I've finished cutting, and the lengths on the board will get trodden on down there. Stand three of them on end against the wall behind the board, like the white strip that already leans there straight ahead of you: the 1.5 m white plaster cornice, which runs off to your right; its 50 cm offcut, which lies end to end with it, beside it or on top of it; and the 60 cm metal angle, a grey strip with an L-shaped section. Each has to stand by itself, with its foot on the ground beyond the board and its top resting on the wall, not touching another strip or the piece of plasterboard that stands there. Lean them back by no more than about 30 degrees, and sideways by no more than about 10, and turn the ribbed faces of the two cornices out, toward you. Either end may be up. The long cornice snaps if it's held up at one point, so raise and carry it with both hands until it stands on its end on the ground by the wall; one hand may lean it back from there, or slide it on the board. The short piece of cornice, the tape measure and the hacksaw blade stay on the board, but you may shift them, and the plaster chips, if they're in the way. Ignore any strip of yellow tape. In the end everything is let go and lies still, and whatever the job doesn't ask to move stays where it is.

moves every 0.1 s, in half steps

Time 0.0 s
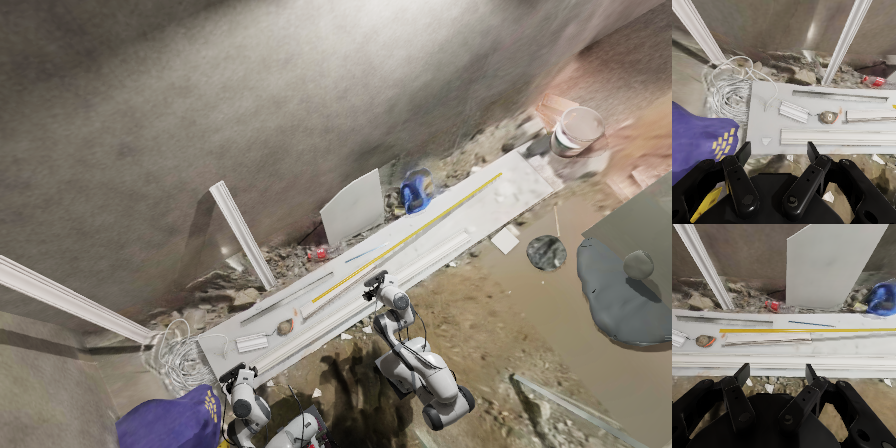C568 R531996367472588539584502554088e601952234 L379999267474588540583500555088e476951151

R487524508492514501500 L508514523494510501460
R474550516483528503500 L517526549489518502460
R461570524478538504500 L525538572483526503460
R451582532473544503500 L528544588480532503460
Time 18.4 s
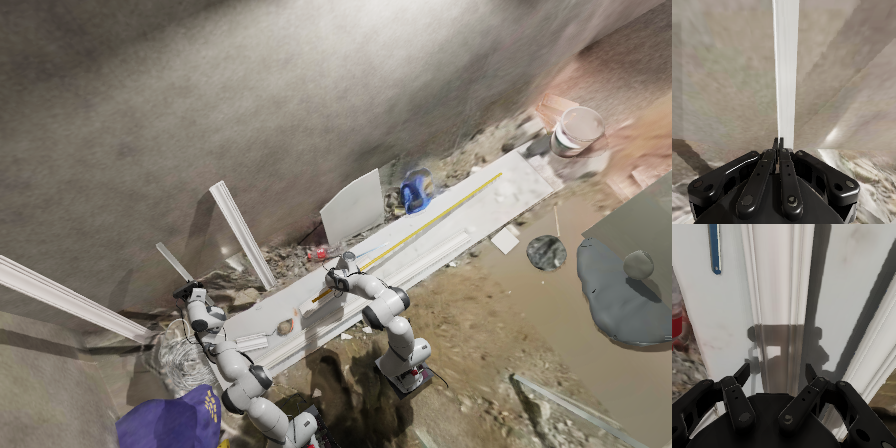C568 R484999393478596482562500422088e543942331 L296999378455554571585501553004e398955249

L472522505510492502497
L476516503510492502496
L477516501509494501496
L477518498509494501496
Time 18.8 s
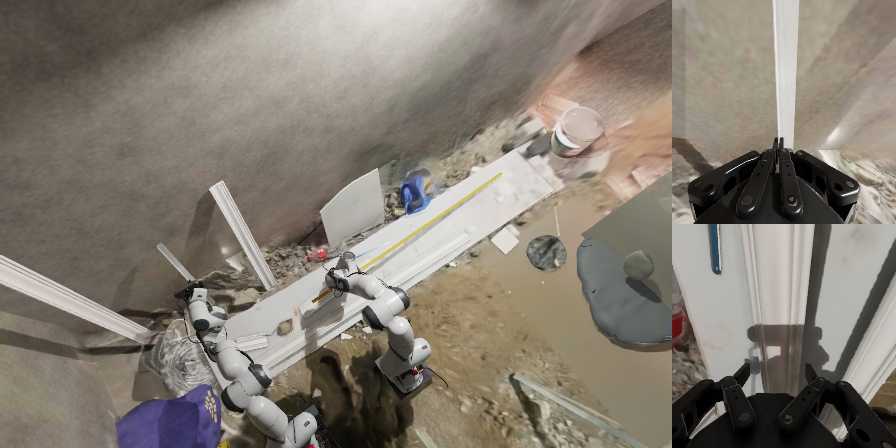C568 R484999393478596482562500422088e543942331 L296999379455553572585500553004e396958250

L476518496508494503497
L475518494508494503496
L475518494507494505496
L476516496507494505496
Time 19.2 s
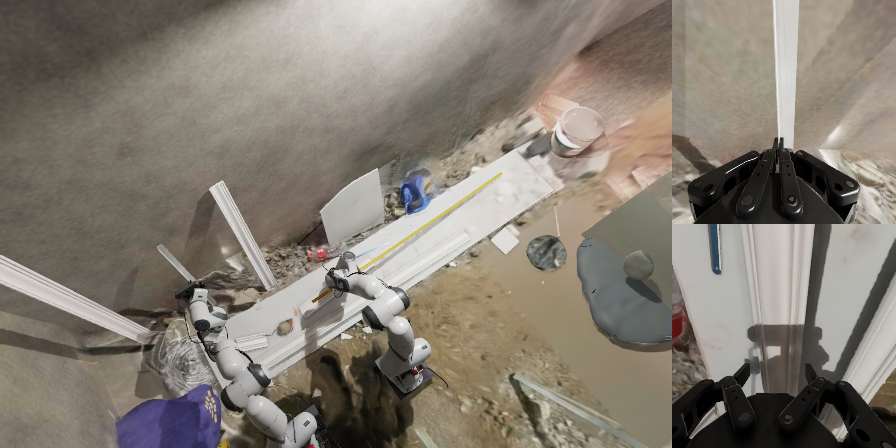C568 R484999393478596482562500422088e543942331 L295999379454553572584499554004e395959251

L476510496507496505496
L478504497507496505496
L477498494507496505496
L476496493507496505496
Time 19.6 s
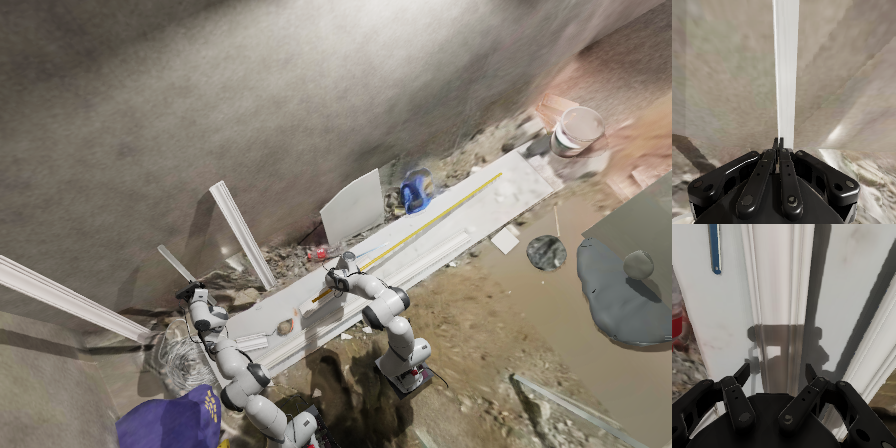C568 R484999393478596482562500422088e543942331 L295999380455553572584499554004e395960251

L477496494505496506496
L479496492505496506497
L482500495505496503496
L488502496
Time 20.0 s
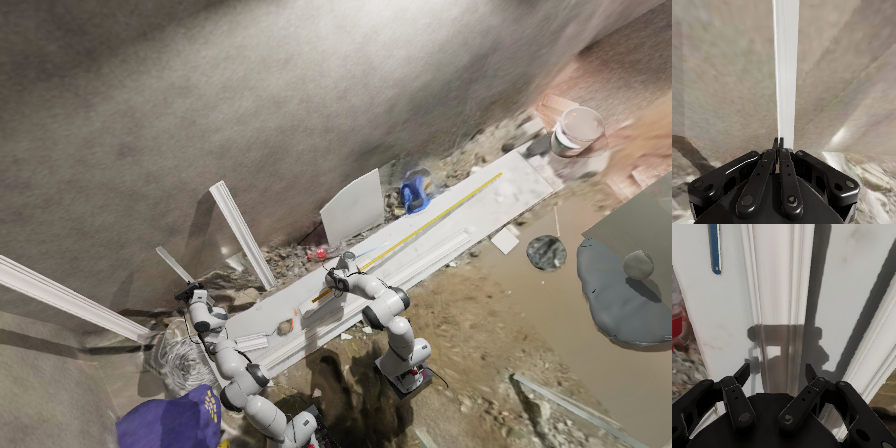C568 R484999393478596482562500422088e543942331 L293999379453551572583500555004e394961251

L494500501
hold
L503496502
L504496501
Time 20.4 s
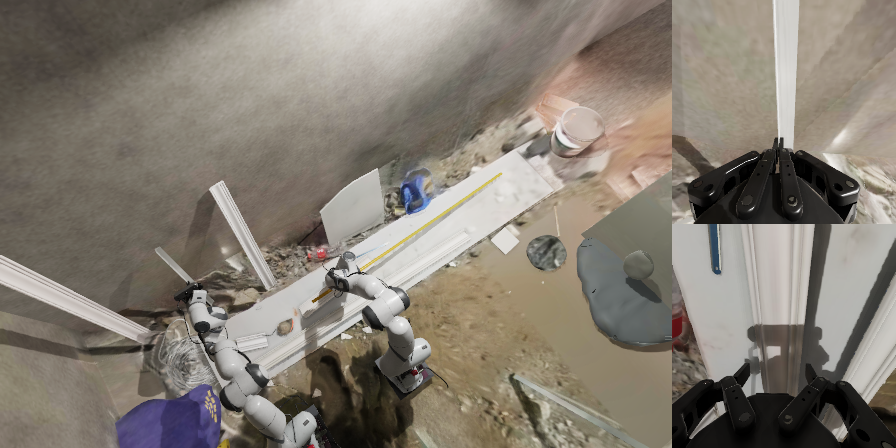C568 R484999393478596482562500422088e543942331 L292999379452550572583499556004e393962251

L503498500
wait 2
R501508498501502498500 L501520498497500500496
R501514496 L501536498
R501514496 L501538498
R498520496 L500540503496498499497
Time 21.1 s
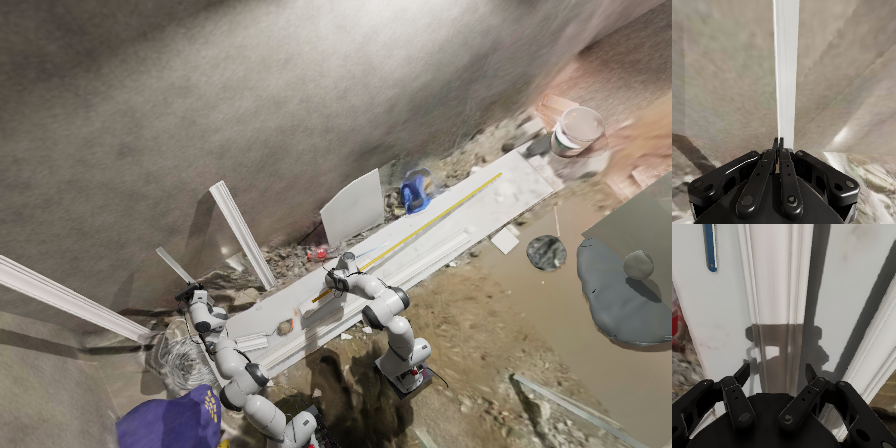C568 R484999392479596482563499422088e542943331 L292999379452551572583500556004e393963251

R497524498 L499540504
R494528498 L494532508496500499497
R494530498 L492526511496498499496
R493524500 L490518510
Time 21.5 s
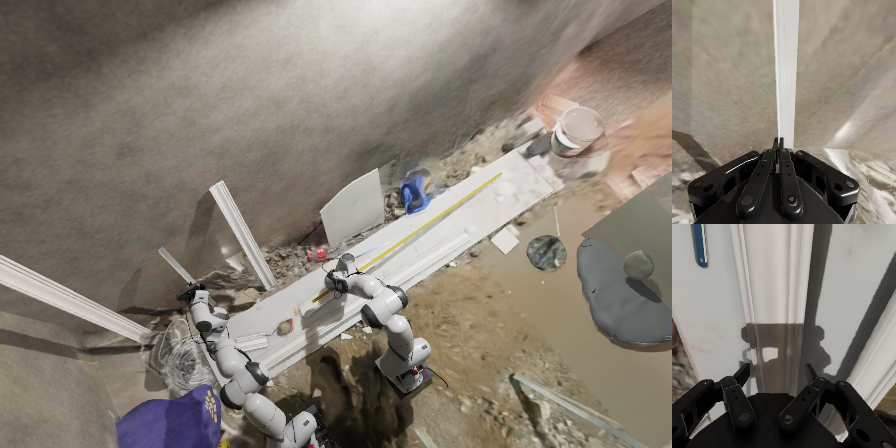C568 R483999391479596482563498422088e541944332 L292999379452552571583500555004e392965253

R492520501 L491514513495498497497
R492518501 L492512514496500495497
R490516503 L491510513495500494497
R492518501 L490510515495500494497
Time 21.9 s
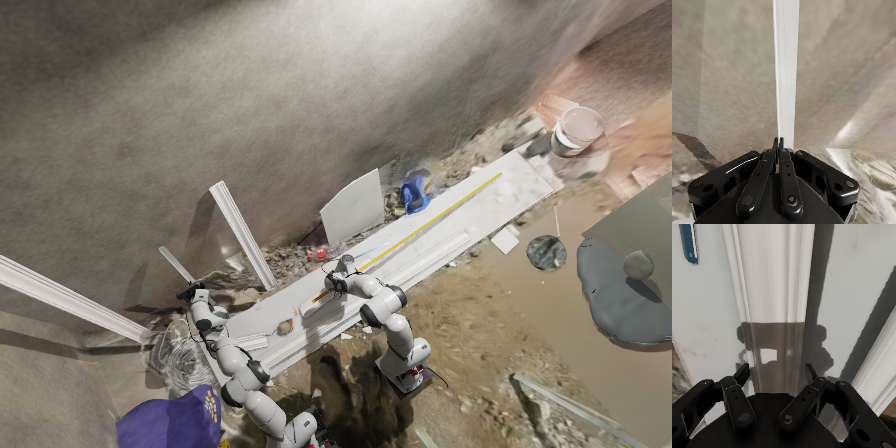C568 R483999391480596482563498422088e540945334 L292999381452553570583501555004e393967254

R490520500 L488512514493498493497
R490514500 L491510513495498494497
R490510503 L495508511496498495497
R490504503 L497508508
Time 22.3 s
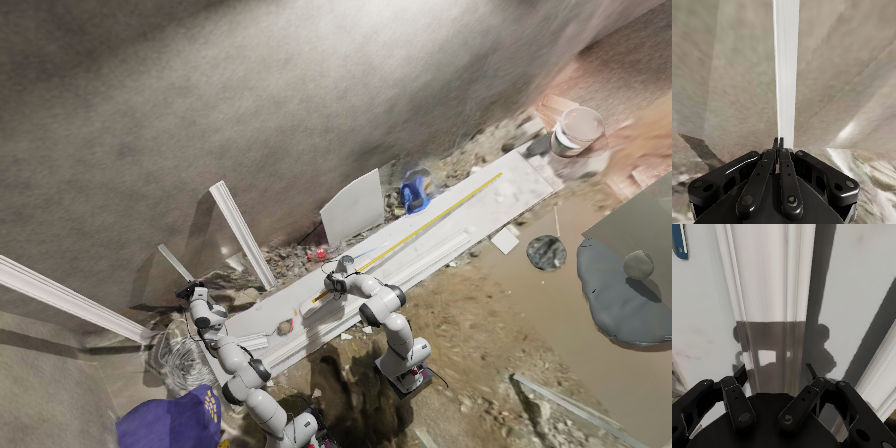C568 R483999390480596482562498422088e540946335 L290999382453554570583501556004e394969256

R492502504 L498508503
R492500504 L497508500496498495497
R492500504 L496508499496498495497
R492500501 L497506500
